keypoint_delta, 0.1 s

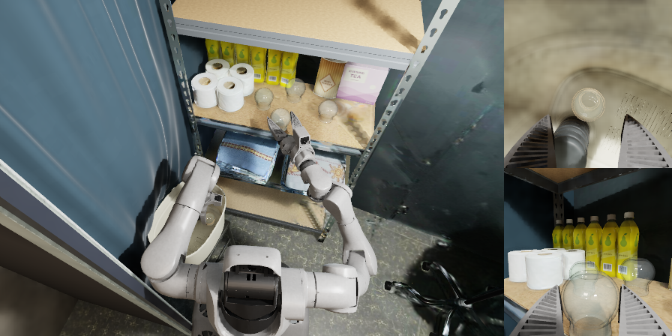R 115 843 807, -32 5 95, 95 0 32, 85. L -228 1417 682, -2 100 7, -7 7 -99, 105. Camera 1538, 1 83 56, 100 -1 0

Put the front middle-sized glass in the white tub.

R501493501505498502496498498 L498491504497501498496497507
